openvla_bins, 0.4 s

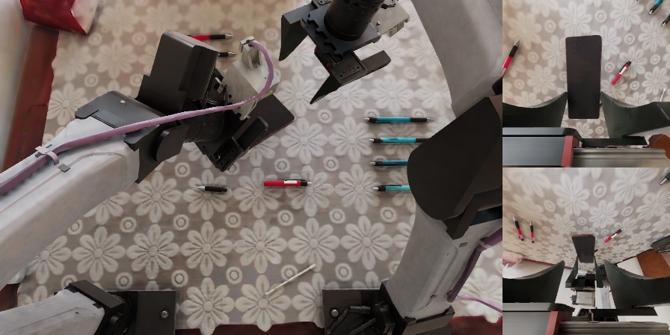R 81 -146 506, -15 34 93, 53 82 -22, 86. L -34 -57 558, 52 -12 85, 59 77 -25, 70. Camera 609, 0 -28 -96

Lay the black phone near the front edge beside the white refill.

127 131 128 126 128 128 255 128 128 129 128 129 128 85
